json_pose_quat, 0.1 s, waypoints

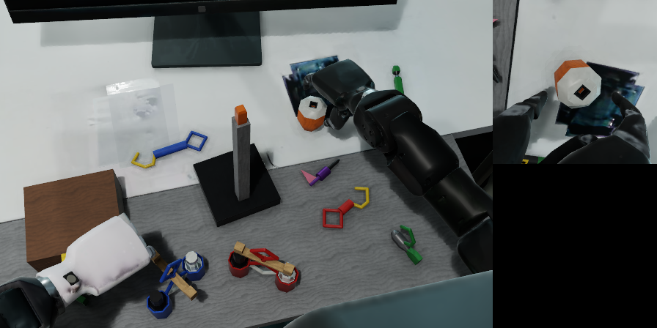R 625 -158 68, 24 7 -97, 92 29 25, 67, tips 3 75 175, 4 163 184, -7 91 119, -27 92 121, -46 95 119. L 388 190 106, 24 -11 -97, 30 -94 18, 0, tips 14 112 161, 16 139 166, 22 103 108, 41 105 108, 58 110 104. Camera 107 80 868, 47 -10 -88, -20 -98 0
{"right": {"position": [0.625, -0.158, 0.068], "rotation": [0.075, 0.586, 0.801, 0.099], "gripper": 0.067, "thumb": [0.003, 0.075, 0.175], "index": [0.004, 0.163, 0.184], "middle": [-0.007, 0.091, 0.119], "ring": [-0.027, 0.092, 0.121], "little": [-0.046, 0.095, 0.119]}, "left": {"position": [0.388, 0.190, 0.106], "rotation": [0.074, 0.978, 0.162, 0.108], "gripper": 0.000, "thumb": [0.014, 0.112, 0.161], "index": [0.016, 0.139, 0.166], "middle": [0.022, 0.103, 0.108], "ring": [0.041, 0.105, 0.108], "little": [0.058, 0.110, 0.104]}}

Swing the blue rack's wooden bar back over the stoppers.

{"right": {"rotation": [0.077, 0.585, 0.801, 0.100], "gripper": 0.072, "index": [0.004, 0.162, 0.185]}, "left": {"position": [0.387, 0.188, 0.084], "rotation": [0.074, 0.978, 0.163, 0.110]}}
